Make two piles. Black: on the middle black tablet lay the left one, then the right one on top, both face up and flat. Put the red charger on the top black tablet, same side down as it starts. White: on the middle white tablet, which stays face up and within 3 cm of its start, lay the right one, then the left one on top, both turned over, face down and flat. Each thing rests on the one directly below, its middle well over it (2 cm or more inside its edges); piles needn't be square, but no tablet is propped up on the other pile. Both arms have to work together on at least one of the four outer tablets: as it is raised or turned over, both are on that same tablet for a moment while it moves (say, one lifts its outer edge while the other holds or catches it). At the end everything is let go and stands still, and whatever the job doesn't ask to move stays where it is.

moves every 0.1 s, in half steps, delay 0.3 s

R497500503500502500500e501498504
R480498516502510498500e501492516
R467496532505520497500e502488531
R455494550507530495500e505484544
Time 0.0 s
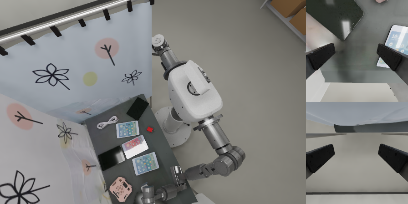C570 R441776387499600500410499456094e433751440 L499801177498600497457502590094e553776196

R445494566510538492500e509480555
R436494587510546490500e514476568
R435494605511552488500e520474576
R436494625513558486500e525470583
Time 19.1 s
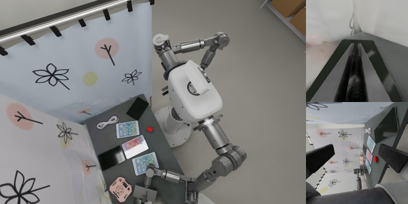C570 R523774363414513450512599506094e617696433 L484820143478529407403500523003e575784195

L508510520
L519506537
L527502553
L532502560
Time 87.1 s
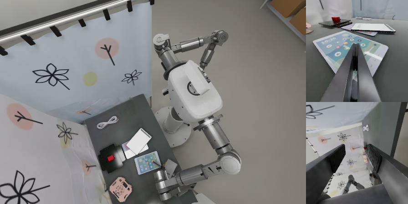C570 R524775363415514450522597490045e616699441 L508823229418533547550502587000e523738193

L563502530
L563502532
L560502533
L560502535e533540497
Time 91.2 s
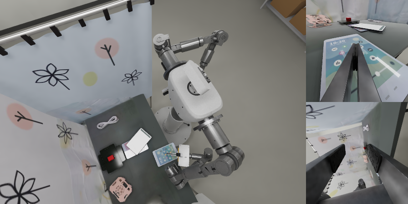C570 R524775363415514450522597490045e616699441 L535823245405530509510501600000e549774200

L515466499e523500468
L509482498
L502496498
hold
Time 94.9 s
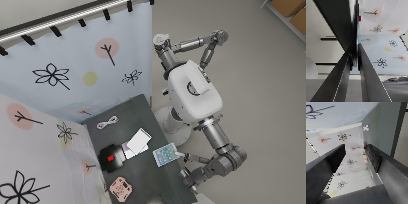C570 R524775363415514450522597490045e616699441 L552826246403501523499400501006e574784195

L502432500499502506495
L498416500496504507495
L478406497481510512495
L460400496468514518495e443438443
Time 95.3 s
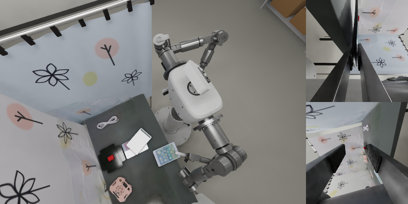C570 R524775363415514450522597490045e616699441 L553820247403500524501400501006e572783194

L430434491454522523495e424414437
L406474488441528526495
L395494486436528529495
L389500484436530531495
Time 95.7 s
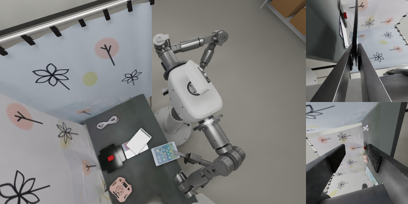C570 R524775363415514450522597490045e616699441 L547801246406496533511403520006e561773187

L392502487435528535495
L398500488436528539495
L406498492439528548495
L411498493443526555495
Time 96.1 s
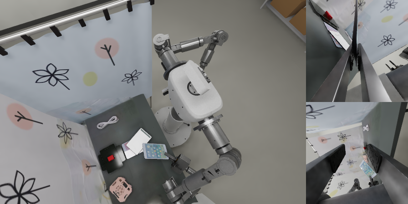C570 R524775363415514450522597490045e616699441 L525800244416498555539427556006e540750181

L423498498448526562495e470458516
L430496501448528571495e476470515
L438496503449530575495
L442496504453530578495
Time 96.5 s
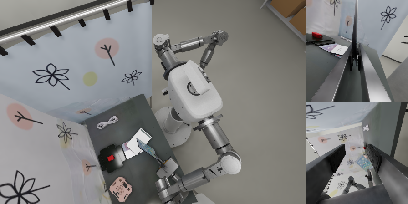C570 R524775363415514450522597490045e616699441 L506801242430498572570478568006e527734184

L442496504455530578495
L446498505453530576495
L443498506453530578495
L442496504453530578495
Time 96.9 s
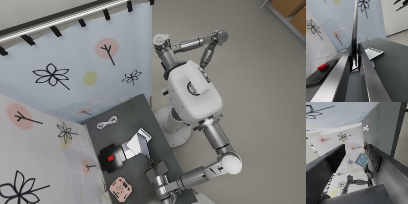C570 R524775363415514450522597490045e616699441 L492800242451495587576546546006e522729188

L442498502453530578495
L444498504455530576495
L452500504459526565495
L459500501466522554495
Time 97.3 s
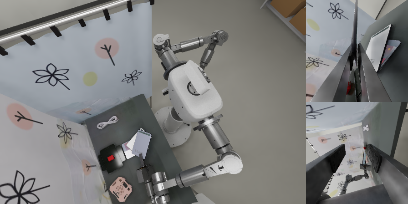C570 R524775363415514450522597490045e616699441 L480800243472506596539592505006e518724192

L472506504478514536495
L486516507488508520495
L496526507494504509495
L502532511
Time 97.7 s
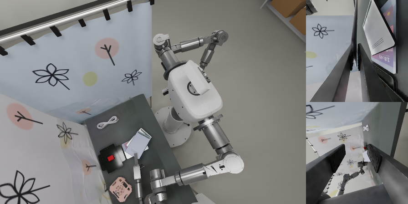C570 R524775363415514450522597490045e616699441 L470801243483524596492596474006e514718196

L504532511
L506532510
L503518505
hold
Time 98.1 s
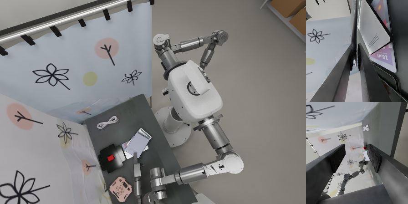C570 R524775363415514450522597490045e616699441 L470806245484528595486594470006e514720197

hold
hold
L500500502498500500540
L500502502497500497540
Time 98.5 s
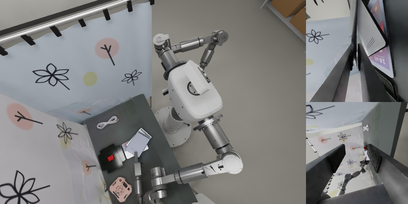C570 R524775363415514450522597490045e616699441 L470809246484527595486595471006e515723198

L496502501491500492540
L498504502486498489540
L497504503485496486537
L495504503483496484516
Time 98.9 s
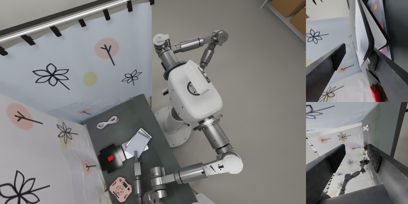C570 R524775363415514450522597490045e616699441 L469810246484529594487594469051e514721199

L495504503483496484500
L495504503483496484500
L498504502485498486500
L498502502488498489500
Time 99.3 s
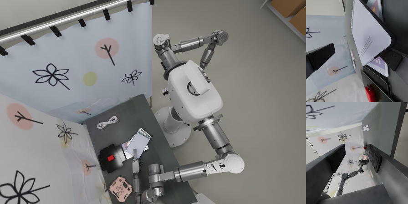C570 R524775363415514450522597490045e616699441 L469811247486541590498591458094e511713203

L501498478493500494500
L505496456
L510488437
L512478425
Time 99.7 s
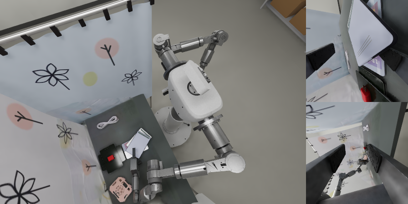C570 R524775363415514450522597490045e616699441 L468811247488550586507586450094e508707207

L509452440
L506428464
L502438482
L500458492
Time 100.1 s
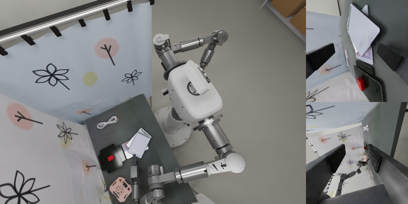C570 R524775363415514450522597490045e616699441 L470807234489551585507586450094e510706202

L501480494
L500496498
hold
hold
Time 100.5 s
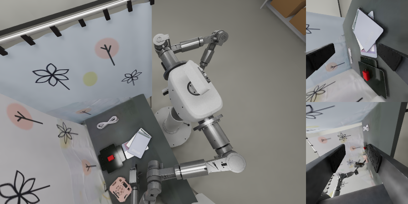C570 R524775363415514450522597490045e616699441 L470795230489551585507586450094e507701209

hold
hold
hold
hold
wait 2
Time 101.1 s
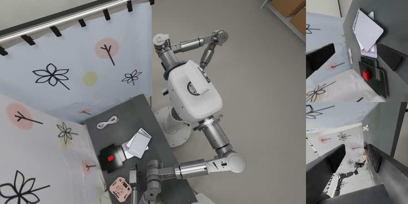C570 R524775363415514450522597490045e616699441 L471795230489551585507586450094e507700209

hold
hold
hold
hold
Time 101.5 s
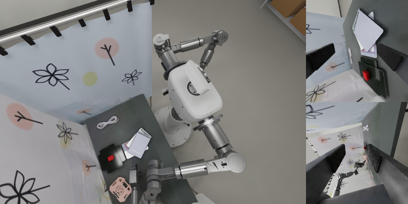C570 R524775363415514450522597490045e616699441 L471795230489551585507586450094e507700210

done
